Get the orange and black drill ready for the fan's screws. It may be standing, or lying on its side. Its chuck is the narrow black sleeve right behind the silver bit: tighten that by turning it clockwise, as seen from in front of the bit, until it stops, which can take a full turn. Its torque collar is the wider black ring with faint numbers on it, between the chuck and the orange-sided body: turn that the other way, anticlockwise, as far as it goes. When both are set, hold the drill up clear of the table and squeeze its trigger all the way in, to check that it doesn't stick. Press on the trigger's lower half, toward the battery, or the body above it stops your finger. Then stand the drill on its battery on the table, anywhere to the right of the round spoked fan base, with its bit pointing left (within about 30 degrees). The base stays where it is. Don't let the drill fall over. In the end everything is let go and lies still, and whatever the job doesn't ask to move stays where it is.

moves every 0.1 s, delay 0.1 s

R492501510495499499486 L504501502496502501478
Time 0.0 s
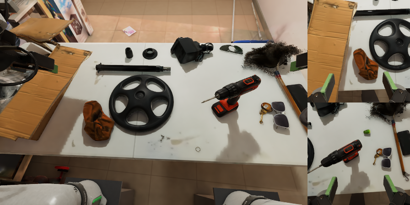C561 R598577316504588548600500493091e575532169 L417582326501590544600501495091e427532178

R484502520490498498486 L508502503491504502478
R478504530486498497489 L511502506487506502480
R479505530486499497500 L511501507487506502490
R483504523488499497500 L509501505488505502500
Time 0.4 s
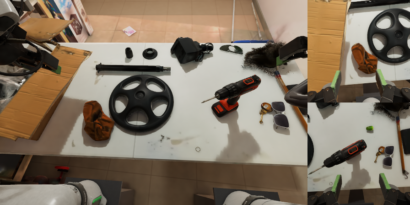C561 R592579325506594535600496496077e576521182 L420583327501595532599503488069e425526186

R483507523488498497500 L510501504487505503500
R484511525486498496500 L511502504486505503500
R486511522488499497500 L510501505488504502500
R488512522487499497500 L510501505488504501500
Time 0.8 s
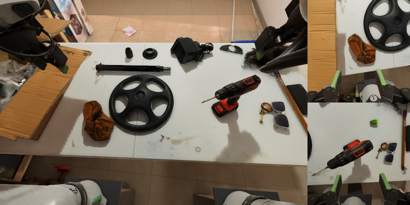C561 R585584335509598517600491500077e576511203 L425585329499599514598503480069e424517199

R489515519485498496500 L511501503485504501500
R489514518488498496500 L510501504488503501500
R491516520488499497500 L511500507488503501500
R493518514486498496500 L512500502485503501500
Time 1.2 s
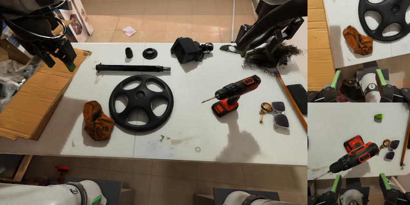C561 R580590343514599499599487505077e576507225 L429586330498600496597501475069e424511214

R492516514488498497500 L511500503487503501500
R494520518488499497500 L511501507488502501500
R497520512485498496500 L511500502485502500500
R495517511488498497500 L511499503488502500500
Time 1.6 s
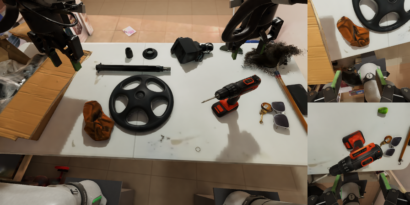C561 R578598348518596481598484511077e576509243 L433587331496597476596497471069e426508228

R496523514489498497500 L512501508487502501500
R500522507486498496500 L512500501485501501500
R498519507488498497500 L511499503488501500500
R498524512488498497500 L511501507488500500500
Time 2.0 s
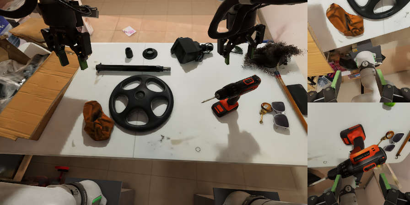C561 R576609352523590463597482517077e576515262 L438587332493590458595492469069e427508245

R502521505486498496500 L512499501484500500500
R499519504488499496500 L511499503487501500500
R500525507488498497500 L512502507488500501500
R504522501485497496500 L512497501485499501500
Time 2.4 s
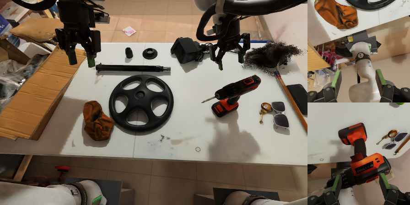C561 R576619354528581449595481523077e574525279 L442589334493581441595487471069e430511261

R502518502489498497500 L510497503488499500500
R502525503489498497500 L512503507487499500500
R506520497486498496500 L513498501484498500500
R505518498488499496500 L511498503488499501500
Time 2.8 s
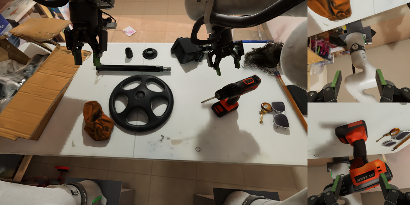C561 R577627353533569436594482530077e573536290 L446588334493567426595482475069e432516273

R503522501490498497500 L511503507490498501500
R505511495490498498500 L510497501490498501500
R505514494489498497500 L510497502488498500500
R503515499493499498500 L507502504493499500500
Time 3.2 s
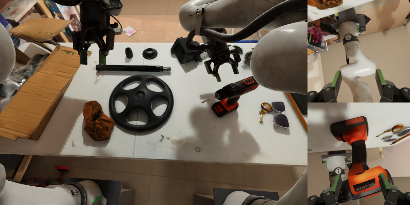C561 R579635351538556426592484535077e571547298 L450588335494554416596480480069e433523285

R503507499495499499500 L506499502495498500500
R503502497495499499500 L506496500495498501500
R504507495494499498500 L506499501493498501500
R503510497495499498500 L505502503494499500500
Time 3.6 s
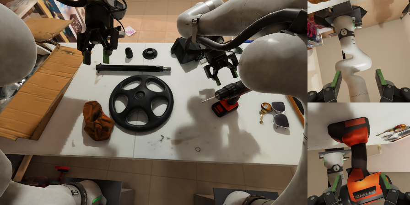C561 R580639350540548422591485537077e570554301 L453589335496546411597479484069e434527291

R502505498496499499500 L505499502496499500500
R502503498496499499500 L504498501497499500500
R503505497496499499500 L504499500496499500500
R503506498496499499500 L504500501496499500500
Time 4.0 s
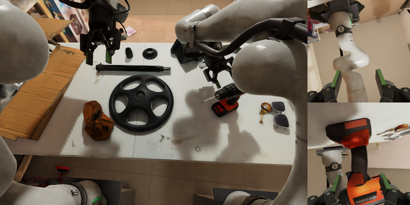C561 R581642348542543420591486539077e569559303 L454589335497540409597478487069e435531294

R502502499 L503500501
L502499501
hold
hold
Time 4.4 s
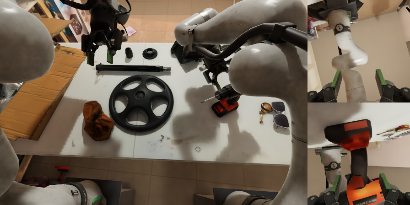C561 R581643348542541419590486540077e568560304 L455589336497538408597478488069e435533296

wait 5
R505505489
R510509479
R509509482
R507507485
R505507486
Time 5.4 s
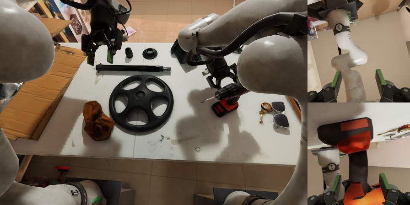C561 R585646342543540419590486541077e570555302 L455589336497538408597478488069e435533296

R506510483
R506508487
R503505491
R502504492500501500486
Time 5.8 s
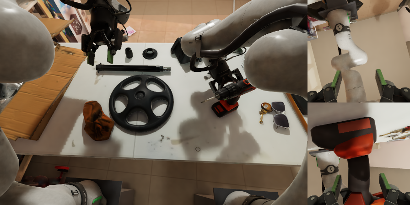C561 R587648337543540419590486541077e572551300 L455589336497538408597478488069e435533296

R502504493500501500486
R503504493501501500488
R503504493
R502504493
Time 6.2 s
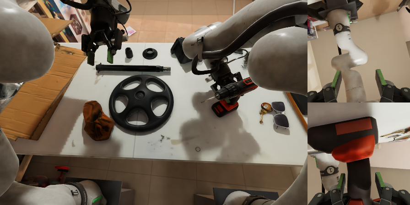C561 R589649334542540419591486540063e572550299 L455589336497538408597478488069e435533296

R501504495
R500503497500500500460
R500501499500500500460
R499500500500500500460
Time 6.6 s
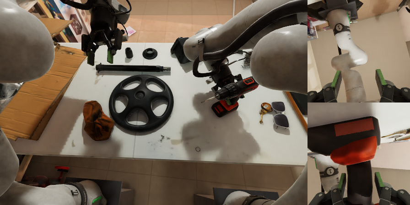C561 R589650332542540419590486540056e573549299 L455589336497538408597478488069e435533296

R499500500500500500460
R500500500500500500460
R500500500500500500460
R500500500500500500460
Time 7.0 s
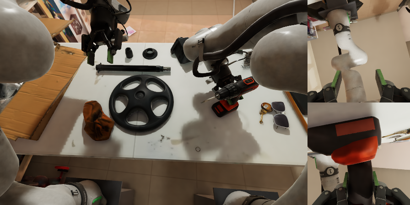C561 R589650332542540419591486540046e573549299 L455589336497538408597478488069e435533297

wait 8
R500496500 L507501501492497501500
R500491500 L514501502484495502500
R498481499501502500490 L518504505480494502500
R495471498501505499490 L517502506481494503500
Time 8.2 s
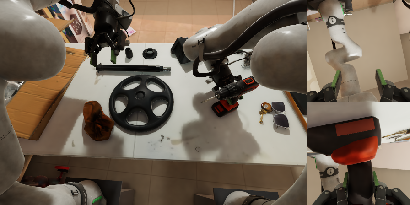C561 R589650333542541419591486540046e573548298 L459589335501523403598479496069e435539302

R489461494501510499490 L516497504484493503500
R484460492502514498490 L515498503485492503500
R487470494501511499490 L511500502489495502500
R485472493501510499490 L511499502489495502500
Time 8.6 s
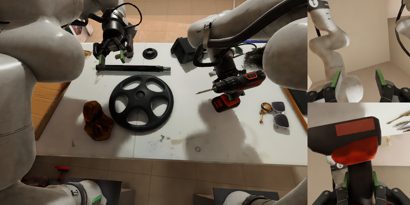C561 R585638331531544416595483526046e574542295 L465590337510500400598484510069e436551309

R480473491502512498490 L513499502488494503500
R480473491502512499490 L511500502489494503500
R479471490501511499490 L511502501489493503500
R476475489501513499490 L513498501489493504500
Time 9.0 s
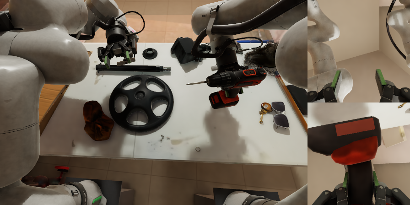C561 R577630329518547413597480510046e575537291 L470590337518485403598490519069e435556312

R476479490501511499490 L512498501489493503500
R477477490502511499490 L513501501489493503500
R473477488502513499490 L514500501488492505500
R475481489502512500490 L512500500490493504500
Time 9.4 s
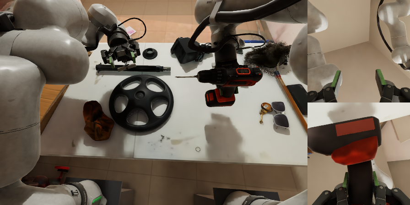C561 R568624326505549413597477492046e575532286 L474590338528470409596500529069e435556312

R475481489502511499490 L513499500490493505500
R471482489503514498490 L516499500488492506500
R476485491502511500490 L513500500490492504500
R479483490502511500490 L513501499490492505500
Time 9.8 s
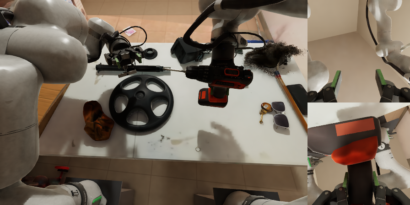C561 R557619323491553416594476474046e575526279 L480590338540459418592512538069e435554311

R476486490502515499490 L516498500489491508500
R471486490504518499490 L520499500485488509500
R475484489505517499490 L519501499485488509500
R483488493504518499490 L519500499486489510500
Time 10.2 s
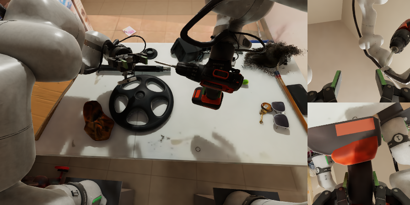C561 R547615319475558422585475454046e576519271 L486591339555451432584529547069e435548307

R488492496504518499490 L520499498487489511500
R494494498502510500490 L520499498487488511500
R495493498501503501490 L520500498487488511500
R497492500 L519501498488489512500
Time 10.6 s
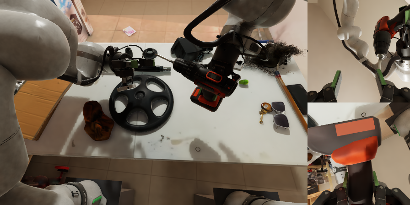C561 R544614318463563431575476438046e577514262 L494591339572450452569550551069e435538301

R498493501 L520500498488490513500
R498493501 L518499498489491512500
R498493501 L515500497491492510500
R498494500 L512502497493494509500
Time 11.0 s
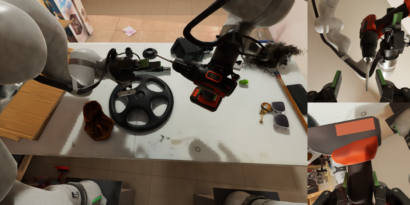C561 R544614318463562431575476438046e577514262 L501591339586458470552569550069e435528291

R499496500 L507501498496496505500
L506500498497497504500
L506502498496497505500
L508501497496496506500
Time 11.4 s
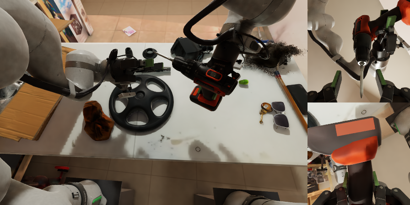C561 R543613318463562431575476438046e577514261 L504592338590463478543576549069e434522284

L509500496496496506500
L508501498496496506500
L505501498497498504500
L502500498
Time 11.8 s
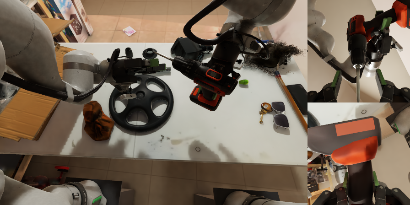C561 R543612318462562431575476438046e577514261 L507592338594469484534581547069e434519278

L500502499
L500502499
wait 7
L511497497500500500492
L519494495500499499492
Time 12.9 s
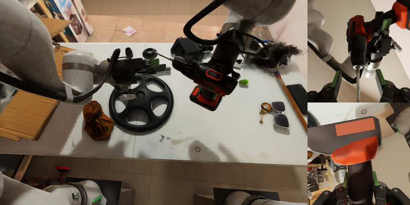C561 R543612318462562431575476438046e577514261 L507592337594470484534582546068e434518277

L522493495500498499494
L516495496
L508496499
L507496499
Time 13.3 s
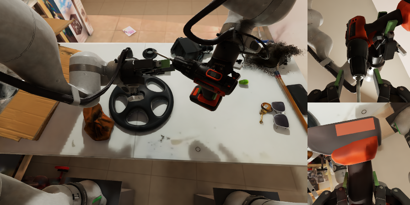C561 R543612318462562431575476438046e577514261 L515590335594469485534582546060e435517275

L508497499
L508497499
L508497500
L507496500
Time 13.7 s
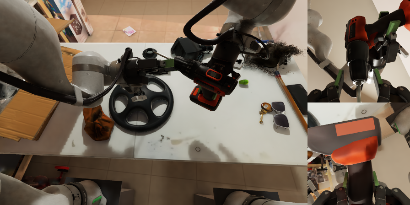C561 R543612318462562431575476438046e577514261 L518589335594469485534582546060e436516274

L507496500
L505497500
L502499501499499500460
L501499501499499500460
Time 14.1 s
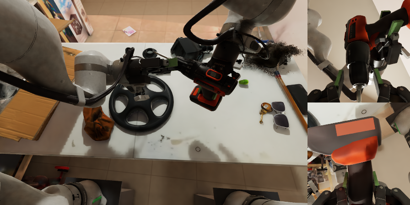C561 R543612318462562431575476438046e577514261 L520588335594469486534582546059e436516273

L501499500500499500460
L501498500500500500460
L501498500500500499462
L501499500500500499462
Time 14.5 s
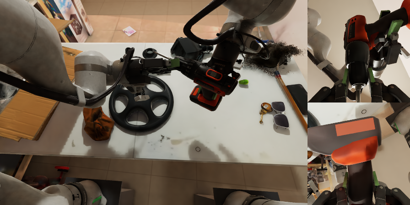C561 R543612318462562431575476438046e577514261 L520588335594469486534582546039e436516273

L500499500500500499462
L500499500507500495490
L500498500514500490490
L500499500516500488490
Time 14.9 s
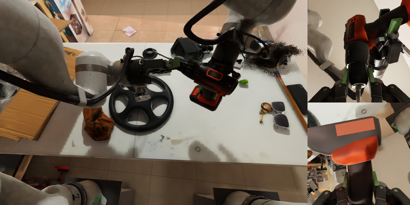C561 R543612318462562431575477438046e577514261 L520588334593466485537577552039e437517275

R500502500 L500500500516500489490
L499499499516500489490
L499499499517501489490
L499499499517501489490
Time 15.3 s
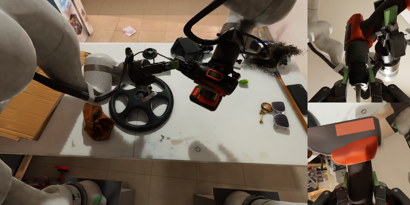C561 R543612318462562431575476438046e577514261 L520588334586455476547556568039e440523284

L499498499517501489490
L499498499516500489490
L498499499516501488490
L498499499516500488490
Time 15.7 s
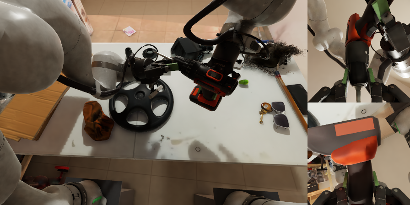C561 R543612318462562431575476438046e577514261 L520588334579449465554530579039e442530292

L498498499517501489490
L498498498517500489490
L498498498517501489490
L497499499516501488490
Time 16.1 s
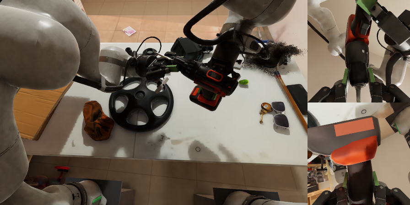C561 R543612318462562431575476438046e577514261 L520588334571447453556501583039e444536297

L498499499516501488490
L497499498516501489490
L497499498516501489490
L497499498516501489490
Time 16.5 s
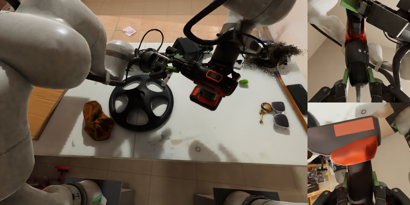C561 R543613318462562431575476438046e577514261 L520588334562449441554472580039e446541301

L498499498516501488490
L497499498516501488490
L497499499516501489490
L497499499516501489490
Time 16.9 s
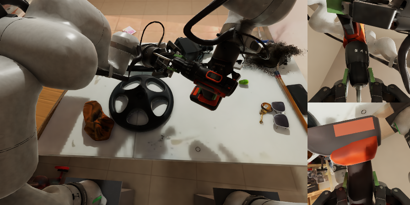C561 R543613318462562431575476438046e577514261 L520588333555455429546446570039e447545303

L498500499516501489490
L498500499516501489490
L498500498516501489490
L498500498516500489490
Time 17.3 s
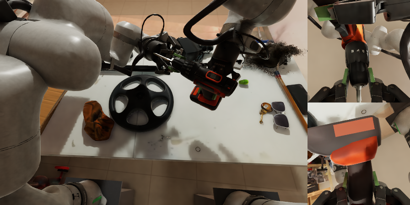C561 R543613318462562431575476438046e577514261 L519588333548465420536424555039e447547304

L498501498516500489490
L498501499516500489490
L498501499516501489490
L499500499516501489490
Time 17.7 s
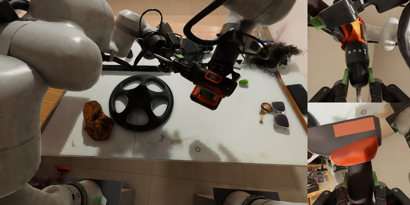C561 R543613318462562431575476438046e577514261 L519588333544477413521409535039e448547304

L499501499516500490490
L499501500516499490490
L499501500517499489490
L499502500517500489490
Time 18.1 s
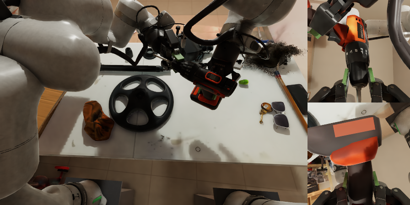C561 R543613318462562431575476438046e577514261 L519588333541491409506401512039e448545303

L499502500516500490490
L499502500516500490490
L499503500516499489490
L499503500516499489490
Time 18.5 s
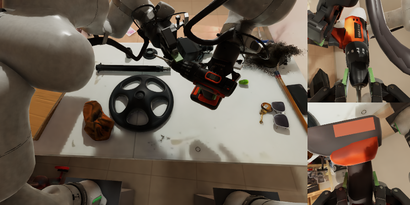C561 R543613318462562431574476438046e577514261 L519589333541507409489401488039e448540299

L500503500516499489490
L500503500516499489490
L500503500516499489490
L500503501516499489490
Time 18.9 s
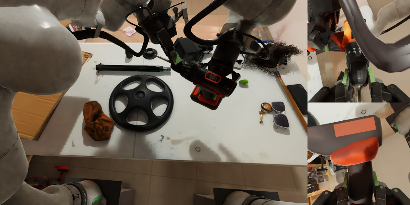C561 R543613318462562431575476438046e577514261 L519589333544520413473410466039e446533294

L501503501516499490490
L501503501517499490490
L501503500517499489490
L501504501517499489490
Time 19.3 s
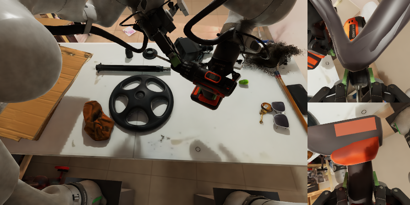C561 R543613318462562431575476438046e577514261 L519589333549533419460426446039e444526287

L501504501516499489490
L501504501516499489490
L501504501517499489490
L501504501517499489490
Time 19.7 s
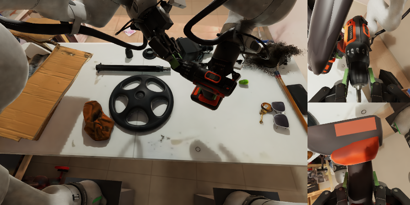C561 R543613318462562431574476438046e577514261 L519589333556542428450448431039e441520279

L501503501516499489490
L502503501516499489490
L502503502516499489490
L502503501517499489490
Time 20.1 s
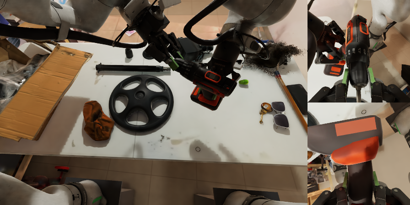C561 R543613318462562431575476438046e577514261 L519589333563548439444475421039e438515270

L502503502517499489490
L501504501516499489490
L501504501516499489490
L501503502516499489490
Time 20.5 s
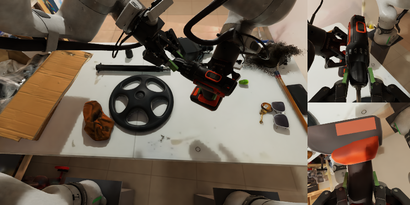C561 R543613318462562431575476438046e577514261 L519589334572550451442504418039e434511261

L502503502517499489490
L502503502517499489490
L501503501516498489490
L501503501516498490490
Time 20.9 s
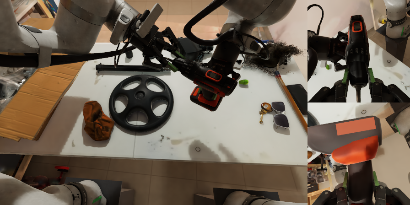C561 R543613318463562431575476438046e577514261 L519589334581547464446532422039e432509254

L501503502516499490490
L501503503516499489490
L501502502512498494490
L501501501507498498490
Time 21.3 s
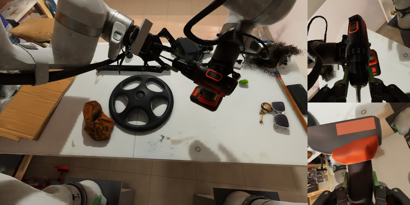C561 R543613318463562431575476438046e577514261 L520589334588541474453556432039e430508249

L501501502504498500490e471501505
L501503502503500498490e450505520
L500505502503500496490e430511530
R500502501 L500505501509500491490e376536552
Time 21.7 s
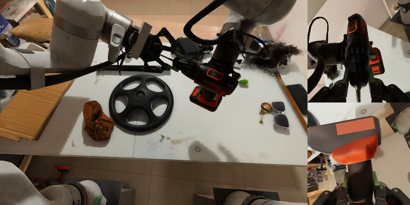C561 R543612318462562431575477438046e577514261 L520588334588542478455561435039e424508248

R502503501 L501507501513501487490e340569573
R505506501 L502511500516501482490e321604591
R509510500 L503520501516502477490e326632605
R515514499500499497490 L508527502510502479490e364623601
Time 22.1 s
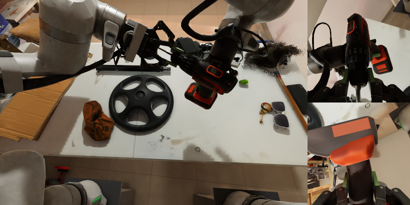C561 R539609319460561431575479437047e577514261 L517582334590542486457574447039e400515252

R519517497500498497490 L514530502504502484490e411603586
R518514497 L514525503501501490490e457569557
R507503498 L506511505
R493493501 L494496505501499503490
